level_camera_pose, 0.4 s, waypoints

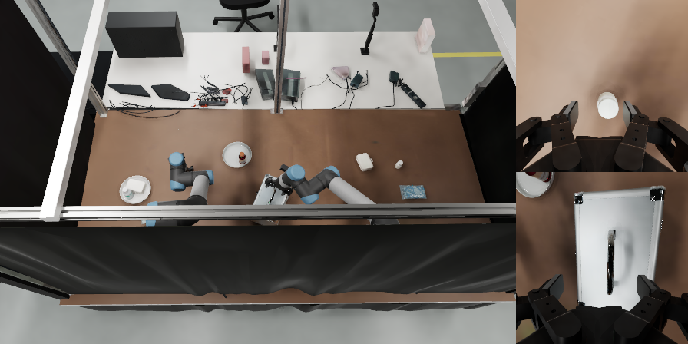R 89 1792 793, -31 94 12, 88 33 -34, 85. L -431 1956 949, -5 99 13, 92 0 40, 52. Camera 2055, 0 89 45, 100 0 0
R522948448469594512588533466085 L392989487495599513592500540052

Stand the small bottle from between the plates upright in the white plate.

R523948448468594512588534466085 L395990486495599512593500536053
